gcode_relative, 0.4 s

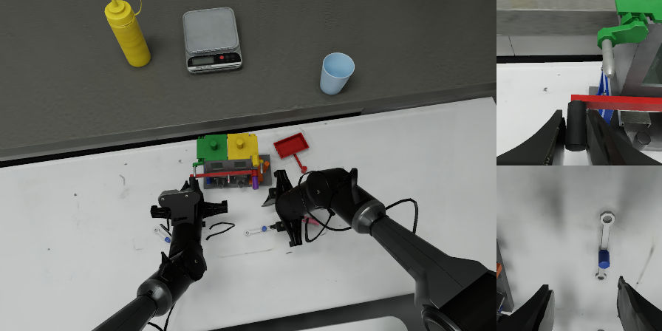R 329 -77 74, 6 38 -92, -100 -4 -8, 44. L 413 94 96, 87 -6 -49, -7 -100 0, 13. Camera 161 1 794, 38 -5 -92, -14 -99 0

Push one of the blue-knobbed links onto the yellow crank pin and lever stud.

T1 G91 G1 X0.5 Y0.2 Z0.6 A0.1 B-0.2 C-0.3 S44.8
T2 G91 G1 X0.0 Y0.0 Z0.0 A0.0 B0.0 C0.0 S0.0
